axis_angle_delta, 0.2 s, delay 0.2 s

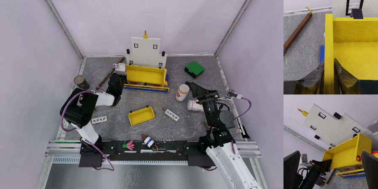R 252 -228 288, 96 14 24, 27 -50 -82, 84. L 459 163 141, 99 -12 -12, -12 -99 -5, 8. Camera -108 16 857, 49 3 -87, 1 -100 -3

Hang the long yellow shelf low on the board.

right position: 0.0 0.0 0.0; rotation: 0.13 -0.60 -0.79 0.1; gripper: 8.4
left position: 0.5 -0.3 -0.5; rotation: -0.98 -0.01 0.18 2.7; gripper: 0.0
